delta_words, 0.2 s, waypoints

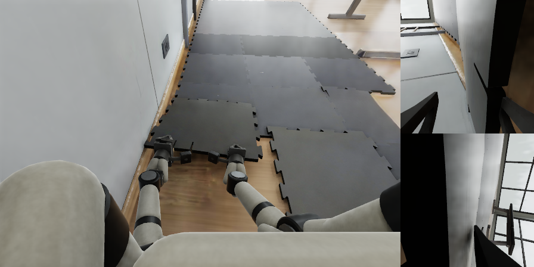R 150 653 551, 14 32 94, 4 -95 31, 22. L -134 621 550, 10 30 95, -5 95 -30, 61. Base. Camera 750, 0 71 70, 100 0 0

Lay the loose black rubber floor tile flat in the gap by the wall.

R up 20 away 2 tipnear 1 close 22 L right 8 up 18 away 10 tipaway 2 cw 1 tipright 1 close 1 B500500500
